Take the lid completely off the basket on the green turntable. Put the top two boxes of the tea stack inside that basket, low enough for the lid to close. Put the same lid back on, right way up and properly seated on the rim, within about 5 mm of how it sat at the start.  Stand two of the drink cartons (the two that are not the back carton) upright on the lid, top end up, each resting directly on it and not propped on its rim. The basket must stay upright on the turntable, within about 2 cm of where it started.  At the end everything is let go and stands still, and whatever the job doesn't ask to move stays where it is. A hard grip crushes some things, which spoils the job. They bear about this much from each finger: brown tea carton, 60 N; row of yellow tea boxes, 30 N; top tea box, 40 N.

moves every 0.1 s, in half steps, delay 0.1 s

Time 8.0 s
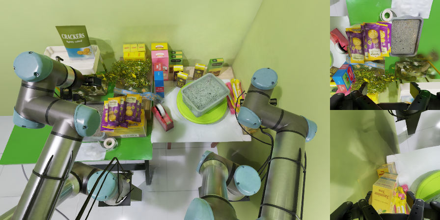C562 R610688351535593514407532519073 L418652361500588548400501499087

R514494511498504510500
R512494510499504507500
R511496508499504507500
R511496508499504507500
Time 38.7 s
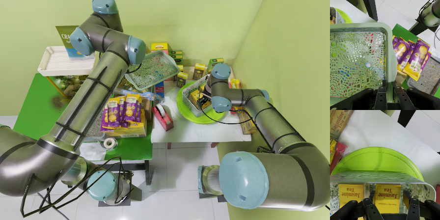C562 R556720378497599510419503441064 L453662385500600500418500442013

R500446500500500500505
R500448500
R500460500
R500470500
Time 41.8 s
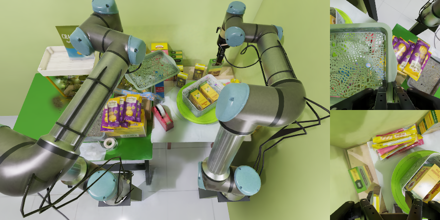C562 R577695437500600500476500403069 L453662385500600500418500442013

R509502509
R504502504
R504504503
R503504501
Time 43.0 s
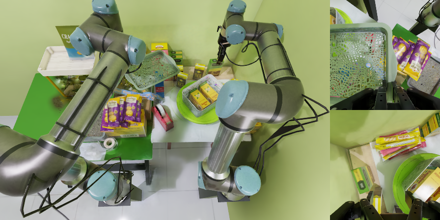C562 R578695438500600499478499402069 L455663386501600500419500442013

L717612545
L803658529502500495490
L737626513
L678594502
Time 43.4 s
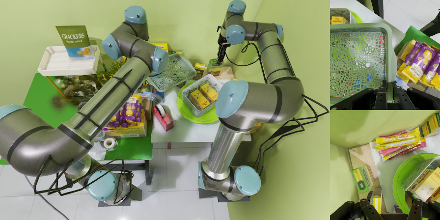C562 R578695438500600499478499402069 L484678392502600501419502442013

L726624478500500496490
L674598477
L722626456498500496490
L670600459
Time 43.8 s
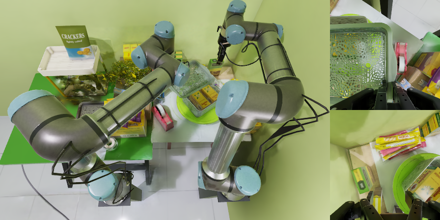C562 R578695438500600499478499402069 L507690390504600501419503442013

L655592456
L606564467
L569542477
L538526486
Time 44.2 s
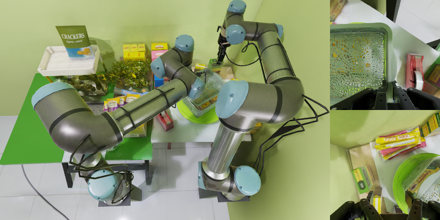C562 R578695438500600499478499402069 L524700386504600500419504442013

L519514493
L509508496
L505504497
hold
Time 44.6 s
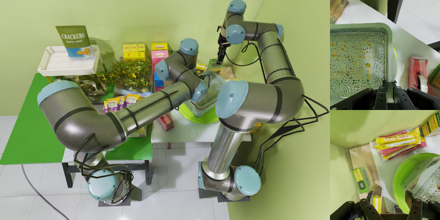C562 R578695438500600500478500402069 L527702385504600500419504442013

hold
hold
hold
L496498502
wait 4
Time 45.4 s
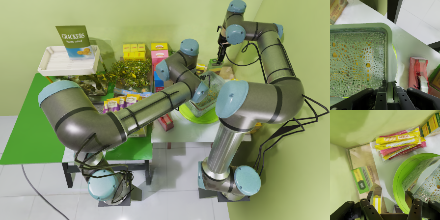C562 R578695438500600499478499402069 L527702385504600500419503442013

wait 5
L502512499499500498490
L501524497
L501528497
L499538498
L499544498
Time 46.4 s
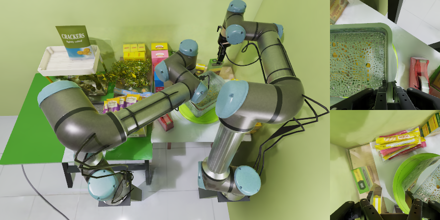C562 R578695438500600499478499402069 L527703385505600500419504442013

L499540498
L504532503
L508524507
L508518507
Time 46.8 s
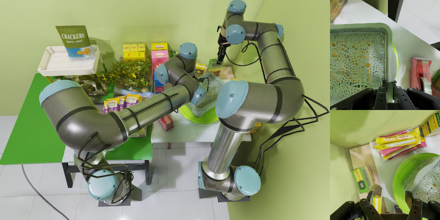C562 R578695438500600499478499402069 L527707385505600500419504442013

L507516505499500498490
L506520504504500494490
L504528503506500490490
L500536500507500487490
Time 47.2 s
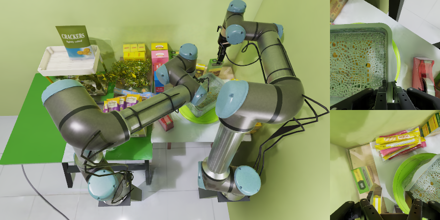C562 R578695438500600499478499402069 L528709386507600501419506442013

L499532498507500487490
L499524498504500491490
L499516498504500494490
L499510498501500497522
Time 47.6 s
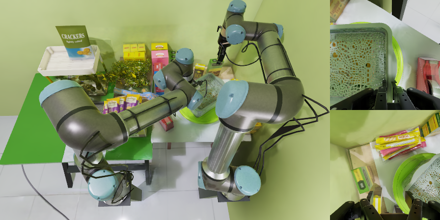C562 R578695438500600499478499402069 L528713386511599503419511442013

L499508498502500499522
L499506498500500500522
L497504499500500500522
L499504498500500500514
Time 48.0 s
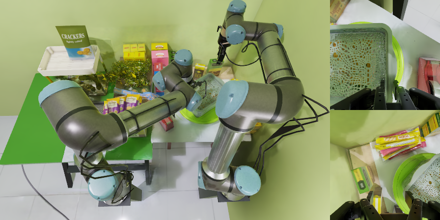C562 R578695438500600499478499402069 L528713385512599504419512442035

hold
L500490500
L500476500
L500464500
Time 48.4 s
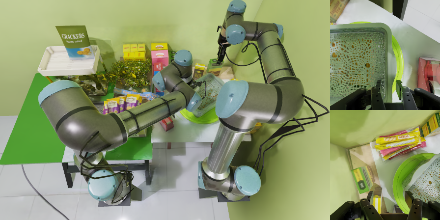C562 R578695438500600499478499402069 L528713385512599504419512442035

L501454502
L501450502
L501450502
L501462502
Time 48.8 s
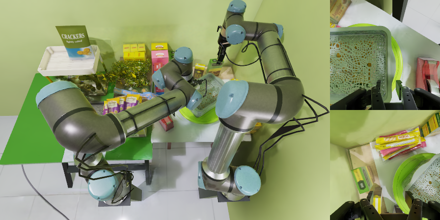C562 R578695438500600499478499402069 L528708385512599504419512442035

L501472502
L501484502
L501490502
L501494502
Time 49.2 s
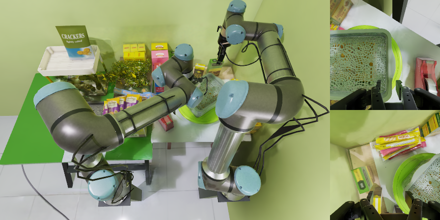C562 R578695438500600499478499402069 L528706385512599504419512442035

L501494502
L501496502
hold
hold
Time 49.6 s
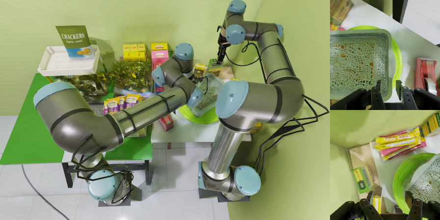C562 R578695438500600499478499402069 L528705385512599504419512442035

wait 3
L471478496
L396422489
L302356467
L313368466
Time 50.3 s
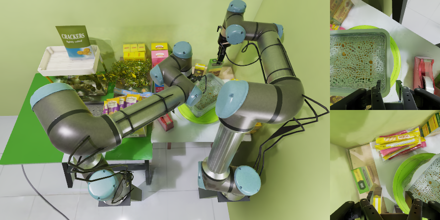C562 R578695438500600499478499402069 L522699385512599504419512442035

L256338437
L313380444
L291374422
L317396422
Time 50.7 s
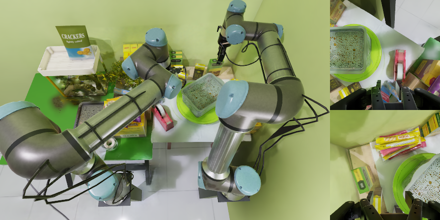C562 R578695438500600499478499402069 L496681379512599504419512442035

L363424437
L410452454
L451476473
L477490485
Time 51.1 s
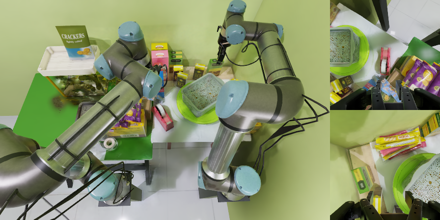C562 R578695438500600499478499402069 L481673373512599504419512442035

L489498492
L496502496
L498502496
L500502500
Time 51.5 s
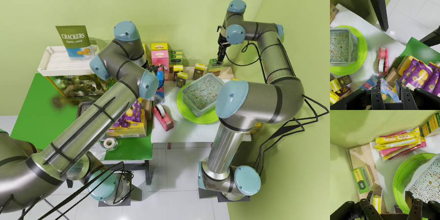C562 R578695438500600499478499402069 L478672371512599504419512442035

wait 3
R462542532
R386628584
R343674606500502500500
R360654591
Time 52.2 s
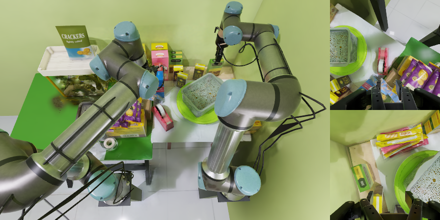C562 R571703443500600499478499402069 L478672371512599504419512442035

R397614563
R439566535
R469532518
R485514510
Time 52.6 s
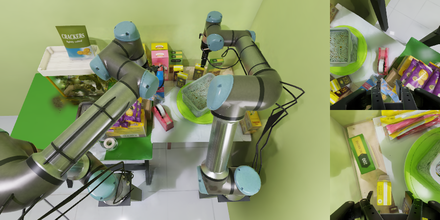C562 R559717450500600499477499403069 L479672371512599504419512442035

R493506504
hold
hold
hold
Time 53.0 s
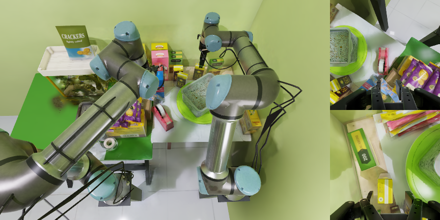C562 R558718451500600499477499403069 L479672372512599504419512442035

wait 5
R502496499
hold
hold
hold
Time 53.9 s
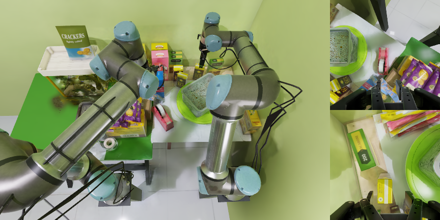C562 R558717451500600499477499403069 L479672371512599504419512442035

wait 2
R501512506502502499487
R501522511502502499487
R502534517502504499487
R503534514
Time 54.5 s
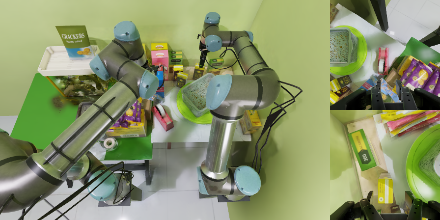C562 R558718452500600500477500403065 L479672371512599504419512442035

R501540511500502500492
R501540506
R501542502
R501542502
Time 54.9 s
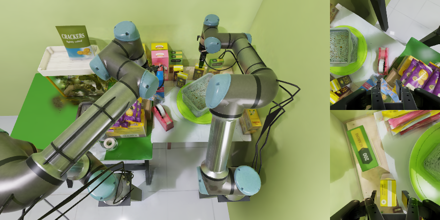C562 R558722453500600500476500403056 L479672371512599504419512442035

R500540500
R500538500
R500534500
R500532500
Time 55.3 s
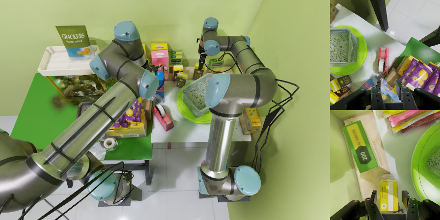C562 R558726453500600500476500403056 L479672371512599504419512442035

R500528500
R500522500
R500518500
R500512500498500501461
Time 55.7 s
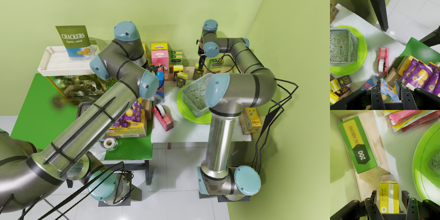C562 R558728453500600500476500403056 L479672371512599504419512442035

R500510500498500501461
R500508500498500501461
R500508500
R500506500500500500467
